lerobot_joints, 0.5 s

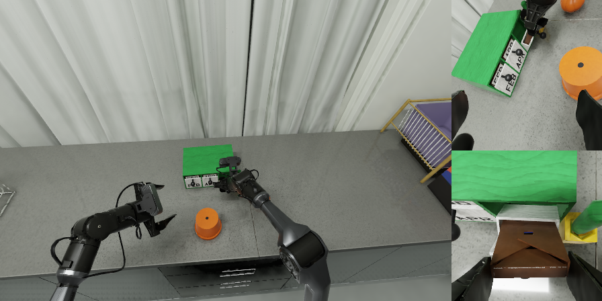R joints 26 108 -95 -8 49 29, 452 -78 85, 52 15 -84, 12 -99 -10, 58. L joints -10 67 -69 -37 54 78, 301 133 236, 58 -58 -58, -81 -32 -49, 86. Camera -50 -27 854, 66 -4 -75, -7 -100 0
{"right_j1.pos": 26.3, "right_j2.pos": 108.4, "right_j3.pos": -95.2, "right_j4.pos": -7.9, "right_j5.pos": 49.2, "right_j6.pos": 28.7, "right_grip.pos": 58, "left_j1.pos": -10.0, "left_j2.pos": 67.1, "left_j3.pos": -69.2, "left_j4.pos": -37.2, "left_j5.pos": 53.8, "left_j6.pos": 78.0, "left_grip.pos": 86}

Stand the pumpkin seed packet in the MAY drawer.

{"right_j1.pos": 30.2, "right_j2.pos": 111.9, "right_j3.pos": -99.1, "right_j4.pos": -18.5, "right_j5.pos": 52.7, "right_j6.pos": 39.6, "right_grip.pos": 51, "left_j1.pos": -10.0, "left_j2.pos": 67.1, "left_j3.pos": -69.2, "left_j4.pos": -37.2, "left_j5.pos": 53.8, "left_j6.pos": 78.0, "left_grip.pos": 87}
